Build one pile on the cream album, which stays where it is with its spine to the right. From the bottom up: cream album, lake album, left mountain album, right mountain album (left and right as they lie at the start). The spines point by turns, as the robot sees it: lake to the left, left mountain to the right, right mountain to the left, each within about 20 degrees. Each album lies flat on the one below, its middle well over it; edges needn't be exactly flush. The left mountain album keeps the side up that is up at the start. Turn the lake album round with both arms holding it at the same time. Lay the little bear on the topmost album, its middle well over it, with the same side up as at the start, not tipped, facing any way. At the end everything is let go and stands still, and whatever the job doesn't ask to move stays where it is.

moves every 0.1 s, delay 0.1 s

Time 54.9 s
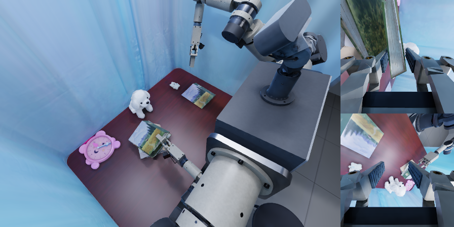C556 R528634417493587451491451413046e570559404 L483677329437529572474405516036e562643214

R510547534516515488490e491513490 L500502500498500499500
R511547534516515490485 L500503500497500497506
R512547535516515492490 L500504500497500496500
R513547534516515493485 L500504501497501496505
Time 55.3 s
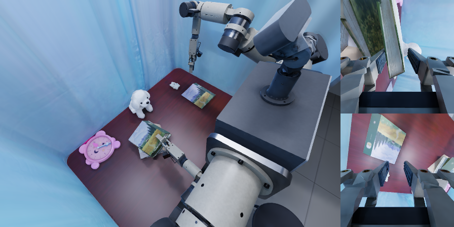C556 R532655434500597476463478410029e566566400 L483679329438533571471406519043e562644215

R512545532516515494490 L500505501496501496500
R513545532516515494486 L502503498497500497500
R513545532515514494491 L504502495498500497500
R511540528513512495492 L508501490
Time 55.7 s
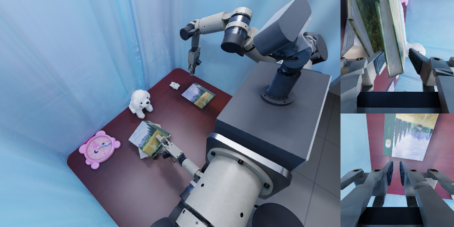C556 R538675450507600502442506419011e565567401 L483680328441540570466409524046e561645215

R510535524511511496500 L511499487
R507523515507508497495 L513500486
R504513508504504498500 L513500486
R502506504e501499506 L509501489
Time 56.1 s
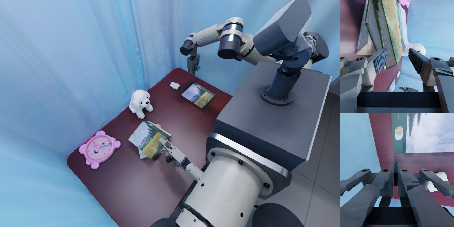C556 R541688459514598515432520430000e562575403 L488680323441541570466409524046e564640210

R501502500e503494507 L507501492
L504500496
L501501498
hold
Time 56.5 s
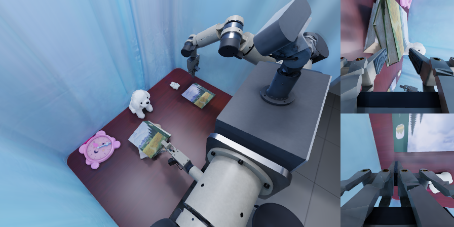C556 R542689460514598516431521431000e563575404 L490680320441541570465409524046e566636207

hold
hold
R500506500 L502496500500502501500
R500512500 L504492501501504502500
R500521500499500502500 L509485507503508504500
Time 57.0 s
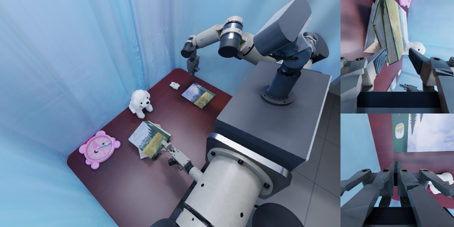C556 R542691460514598516431521431000e563576405 L491679320442540571467409524046e564638205

R500528500e502510516 L514479512504512505500
R502524498e502508515 L516478519504513506500
R502519496498500501500 L516478525504512506500
R507511494 L516478527504511505505
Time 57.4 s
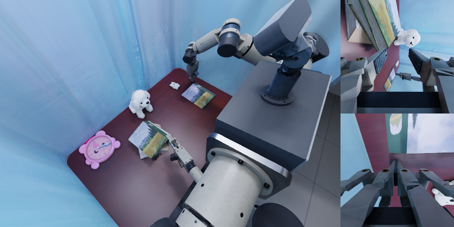C556 R542700460512598515431519431000e563579409 L496672325451533581476406524046e555646199

R511504491 L515479527503511505505
R515501489 L510485519502508504500
R519500487 L506490511502505502500
R521500485e502482496 L504496505e500501502
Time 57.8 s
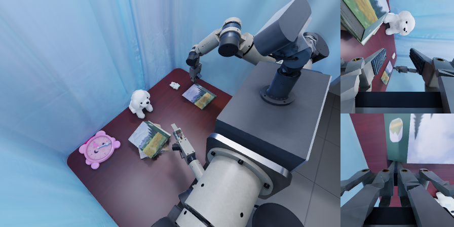C556 R547703455511598514430518430000e563577407 L503663336463526589486404522050e545657203

R521499485e503482498 Le507495501
R522499483
R521500485
R515500489
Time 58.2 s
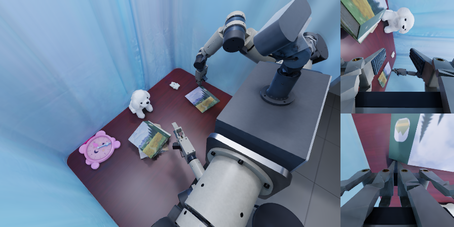C556 R557703449511598514430518430000e564571405 L503662337464525590487403522050e545657204

R509499493
R504500497e503494505
Re503496506
hold
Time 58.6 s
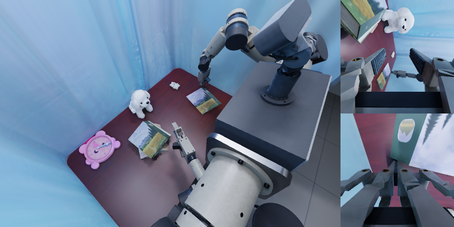C556 R560703446512598514431518430000e564569404 L503662337464525590487403522050e545657204

hold
hold
R499496501
R498492503
R497483501499500499500
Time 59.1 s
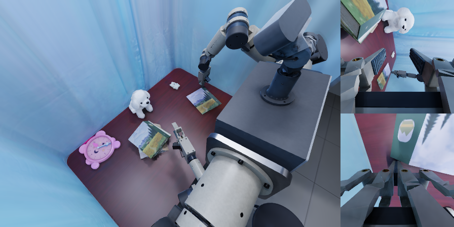C556 R560702446512598514431518430000e564568405 L503662337464525590487403522050e545657204

R498474497498500498500
R499479475493499493500
R501487455487498489500e508492518
R501494445484498487500e506503526
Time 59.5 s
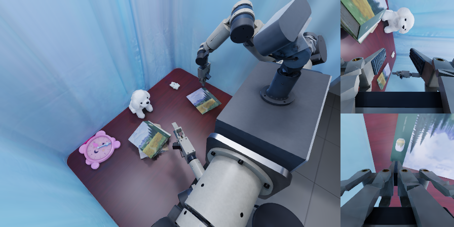C556 R561693439521598506433518428000e567562406 L503662337464525590487403522050e545657204

R501498438483499486500
R506500438485501491500
R510500438488502495500e501501506
R515500441493504501500e505487501
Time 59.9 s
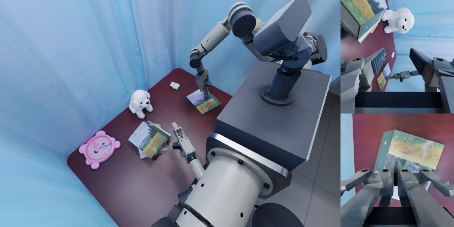C556 R563692412537592483436512424000e567565411 L503662337464525590487403522050e545657204

R518501441495506506500
R518506453496505505500
R514513465497504504500
R507519482
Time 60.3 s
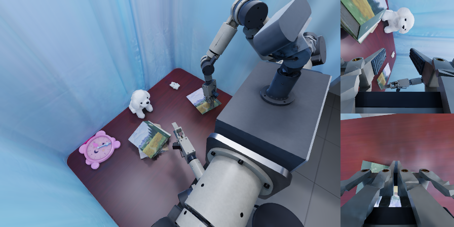C556 R569694389528592473430501429000e568560410 L503662337464525590487403522050e545657204

R502522496
R498516503e498515512
R495508507e502509516
R486503508503501501500
